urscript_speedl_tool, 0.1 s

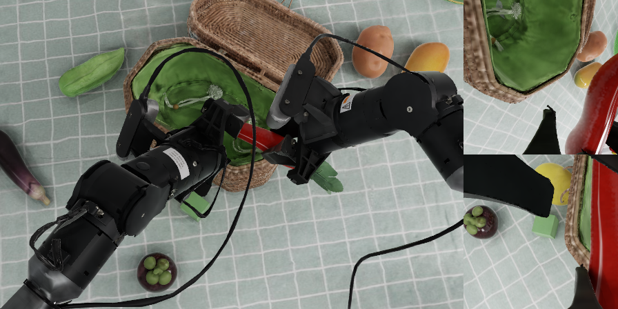R 60 721 215, -60 80 2, 36 26 90, 34. L -4 697 219, 49 71 51, 40 -70 59, 71. Camera 936, 0 96 27, 100 0 0

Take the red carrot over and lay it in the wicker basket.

speedl(in_tool([0.000, 0.000, 0.000, 0.00, 0.00, 0.00]), a=5) # right
rq_move(255) # right
speedl(in_tool([-0.001, -0.008, 0.050, 0.00, 0.00, 0.00]), a=5) # left
rq_move(74) # left
